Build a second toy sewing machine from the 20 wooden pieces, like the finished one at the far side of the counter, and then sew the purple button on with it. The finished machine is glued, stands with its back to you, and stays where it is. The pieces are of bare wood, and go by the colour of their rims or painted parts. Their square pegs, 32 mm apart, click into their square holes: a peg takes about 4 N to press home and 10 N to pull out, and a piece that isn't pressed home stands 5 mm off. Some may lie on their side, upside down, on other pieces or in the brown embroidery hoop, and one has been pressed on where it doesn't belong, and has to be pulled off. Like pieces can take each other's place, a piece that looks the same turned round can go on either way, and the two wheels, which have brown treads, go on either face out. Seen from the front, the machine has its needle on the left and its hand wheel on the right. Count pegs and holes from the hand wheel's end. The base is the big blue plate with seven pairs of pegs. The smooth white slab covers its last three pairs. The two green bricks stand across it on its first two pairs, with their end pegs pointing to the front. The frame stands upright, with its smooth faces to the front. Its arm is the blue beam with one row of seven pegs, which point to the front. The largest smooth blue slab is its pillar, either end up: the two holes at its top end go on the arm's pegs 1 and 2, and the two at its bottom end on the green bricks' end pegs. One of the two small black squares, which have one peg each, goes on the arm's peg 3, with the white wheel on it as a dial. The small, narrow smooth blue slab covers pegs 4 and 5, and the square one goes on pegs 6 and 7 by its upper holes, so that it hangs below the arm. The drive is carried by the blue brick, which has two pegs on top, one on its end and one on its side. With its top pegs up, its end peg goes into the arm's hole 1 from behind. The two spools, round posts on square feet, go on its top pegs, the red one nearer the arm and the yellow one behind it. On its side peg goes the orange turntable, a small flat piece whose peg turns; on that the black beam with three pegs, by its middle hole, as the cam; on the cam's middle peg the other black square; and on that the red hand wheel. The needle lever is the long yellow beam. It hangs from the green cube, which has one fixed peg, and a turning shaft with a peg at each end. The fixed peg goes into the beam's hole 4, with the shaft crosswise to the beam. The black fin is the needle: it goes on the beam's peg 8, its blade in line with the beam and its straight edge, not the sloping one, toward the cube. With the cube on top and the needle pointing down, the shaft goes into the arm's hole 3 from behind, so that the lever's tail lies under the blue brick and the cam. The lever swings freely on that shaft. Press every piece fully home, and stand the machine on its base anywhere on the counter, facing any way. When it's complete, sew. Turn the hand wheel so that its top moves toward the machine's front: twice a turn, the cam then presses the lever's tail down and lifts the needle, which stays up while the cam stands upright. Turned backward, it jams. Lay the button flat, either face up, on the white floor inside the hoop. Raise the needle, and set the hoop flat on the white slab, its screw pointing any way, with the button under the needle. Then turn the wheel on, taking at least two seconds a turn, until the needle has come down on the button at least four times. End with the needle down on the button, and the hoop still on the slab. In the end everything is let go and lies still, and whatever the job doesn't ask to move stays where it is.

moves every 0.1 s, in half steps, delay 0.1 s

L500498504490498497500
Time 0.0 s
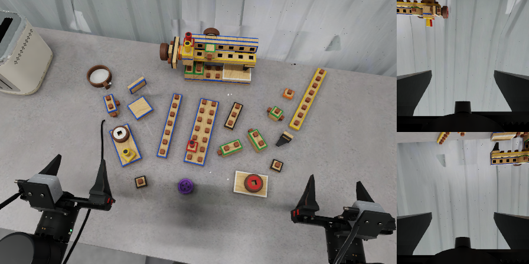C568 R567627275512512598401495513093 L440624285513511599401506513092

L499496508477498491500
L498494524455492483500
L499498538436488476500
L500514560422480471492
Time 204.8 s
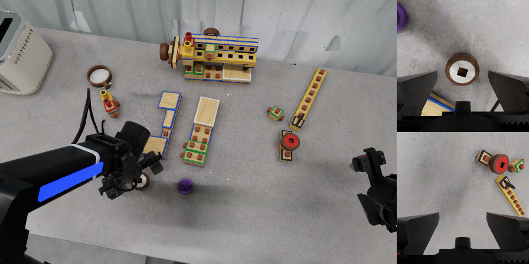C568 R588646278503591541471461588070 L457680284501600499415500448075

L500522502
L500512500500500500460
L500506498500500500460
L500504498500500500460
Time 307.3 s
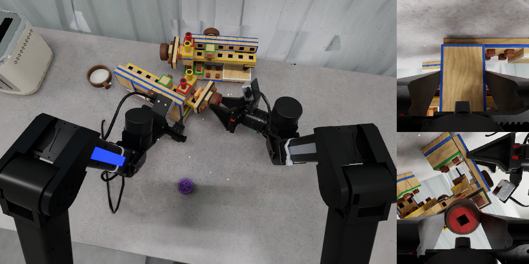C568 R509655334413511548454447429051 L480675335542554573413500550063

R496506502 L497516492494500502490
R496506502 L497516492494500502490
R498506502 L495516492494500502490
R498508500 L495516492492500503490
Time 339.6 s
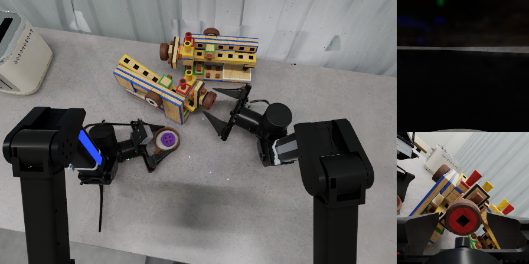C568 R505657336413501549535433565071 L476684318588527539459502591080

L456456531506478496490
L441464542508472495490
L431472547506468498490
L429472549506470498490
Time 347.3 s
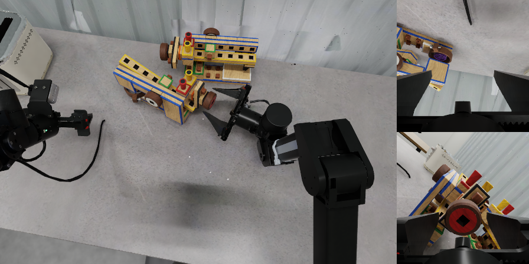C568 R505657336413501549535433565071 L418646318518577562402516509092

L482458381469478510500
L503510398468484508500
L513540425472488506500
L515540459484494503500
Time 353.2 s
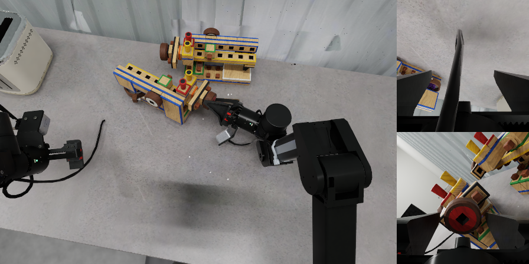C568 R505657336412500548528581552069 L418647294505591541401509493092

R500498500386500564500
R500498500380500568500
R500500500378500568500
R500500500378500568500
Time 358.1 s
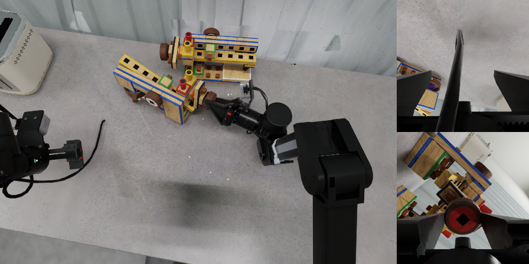C568 R505658336413500549463434435051 L418647294505591541401509493092

R498502500622502430490
R500502502622502430490
R500502502622502430490
R500502502622502430490
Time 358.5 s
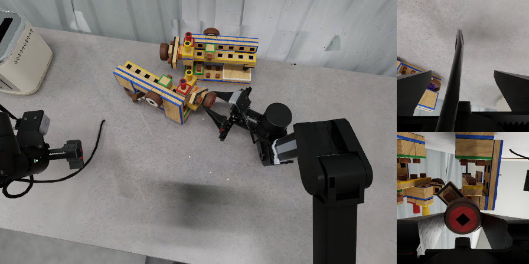C568 R505658337413500549452514414051 L418647294505591541401509493092

R500500502622502430490
R500500502622502430490
R500500502620502430490
R500500502620502430490
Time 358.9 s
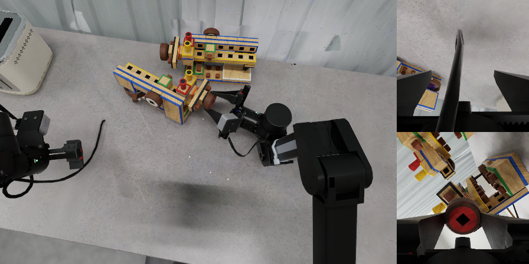C568 R505657337413500549474585454051 L418647294505591541401509493092

R498500500620502430490
R498500500620502432490
R498500500620502432490
R500498500604502441490
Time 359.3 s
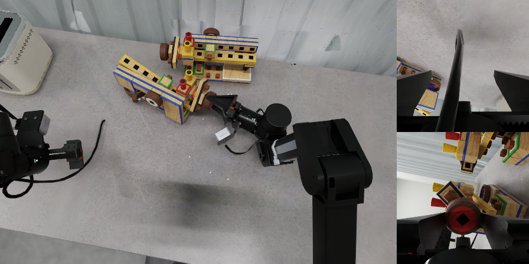C568 R505657337413500549514596525051 L418647294505591541401509493092

R500498500587502450490
R498500500552502470490
R498498500523500486490
R498498500506500498490
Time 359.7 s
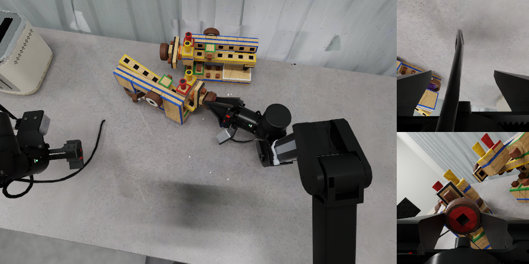C568 R505657336413500549536568564051 L418647294505591541401509493092

R498500500
hold
hold
hold
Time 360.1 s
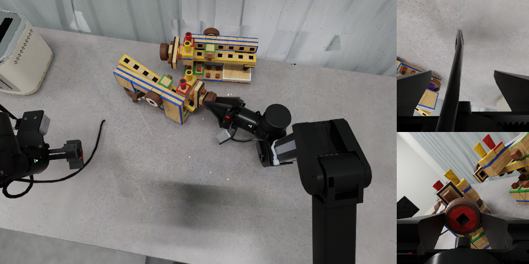C568 R505657336413500549536567565051 L418647294505591541401509493092

R500500500500500500521
R500500500500500500521
R502500500456500525518
R504502498409500550500
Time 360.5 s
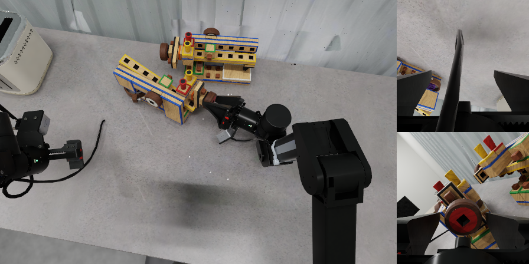C568 R505657337413499549535570563069 L418647294505591541401509493092

R504502498382500566500
R502500500376500570500
R502498502374500570500
R502498502374500570500
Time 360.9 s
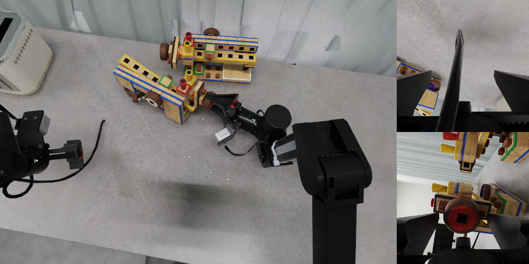C568 R505657336413500549502600504071 L418647294505591541401509493092

R500498500375500572500
R500500500375498572500
R500498500375500572500
R500500498374498570500
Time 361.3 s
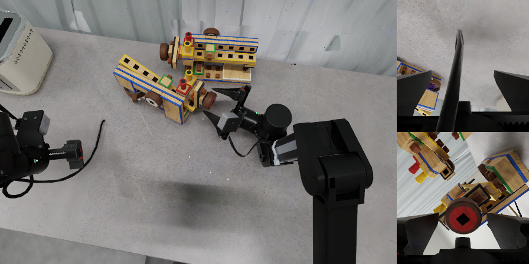C568 R505657337413500550463567436071 L418647294505591541401509493092

R500502498374498570500
R500500498375498572500
R500498498375498572500
R500498498374498570500
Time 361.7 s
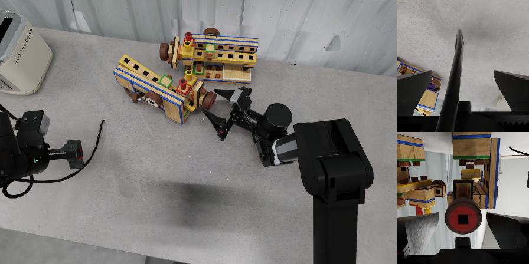C568 R505658336413500550451486414071 L418647294505591541401509493092

R500500498376498570500
R498500496376498570500
R498496498378498570500
R500498498378498570500
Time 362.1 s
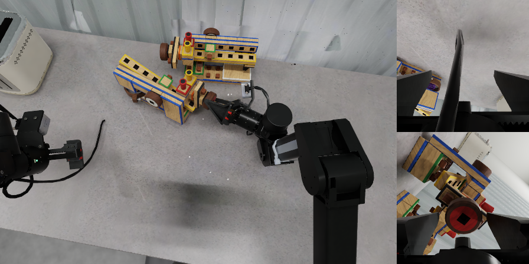C568 R505658336413501550474415455071 L418647294505591541401509493092

R500498498378498570500
R498498496376498570500
R498500496376498570500
R500500498378498570500
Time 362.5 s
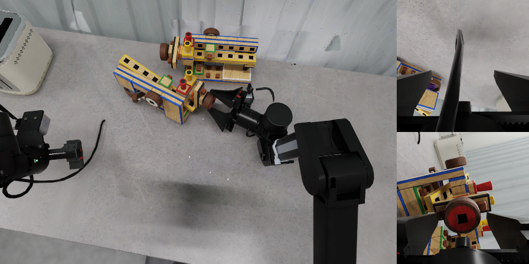C568 R505657336413501549515405528071 L418647294505591541401509493092

R500500498421500545500
R500500498465500520500
R500500498492500505500
hold
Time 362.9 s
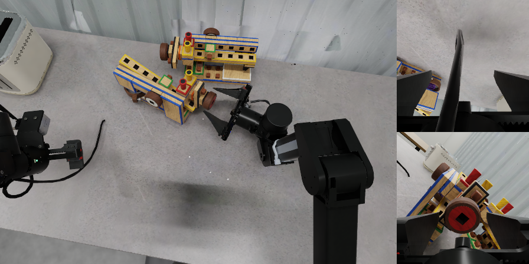C568 R505657336413501549536433565071 L418647294505591541401509493092

hold
hold
R498500500502498500491
R496500500502498500491
R496502500502498500460
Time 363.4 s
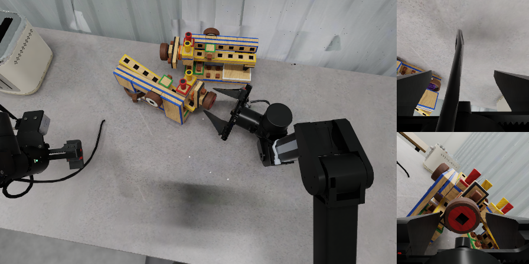C568 R505657336413501549536433565065 L418647294505591541401509493092

R496502498500498500460
R496502498500500500460
R496502498500500500460
R496502498500500500460
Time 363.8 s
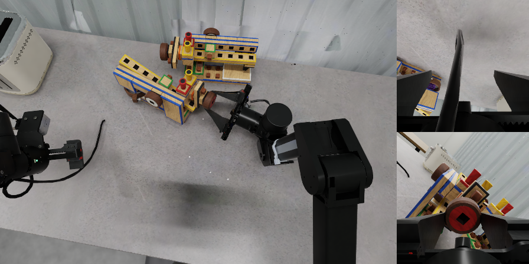C568 R505657336413500549536433565051 L418647294505591541401509493092

R496500498
R496500498
R496502498
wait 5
R500500500525500486490
R502500502548500473490
R502498500581500455490
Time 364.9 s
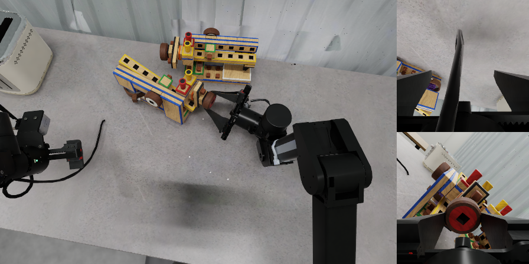C568 R505657336413500550533426559051 L418647294505591541401509493092

R502498500602500441490
R502498500614500434490
R502498500618500434490
R502500500616500434490
